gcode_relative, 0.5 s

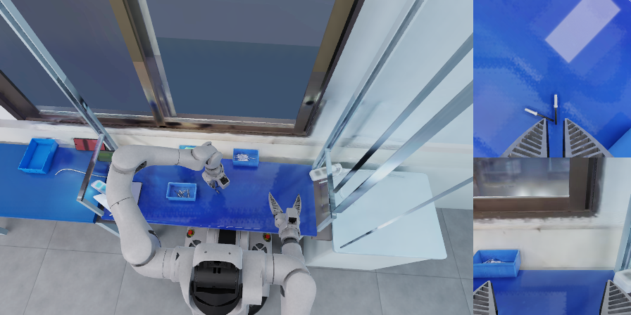R 349 -255 196, 92 1 -39, 0 -100 -2, 119. L 435 69 73, 0 0 -100, -69 73 -1, 16. Camera -99 -42 1415, 46 1 -89, 5 -100 1

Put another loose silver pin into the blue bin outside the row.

T2 G91 G1 X-11.5 Y-9.7 Z-48.6 A0.0 B0.0 C0.1 S17.5
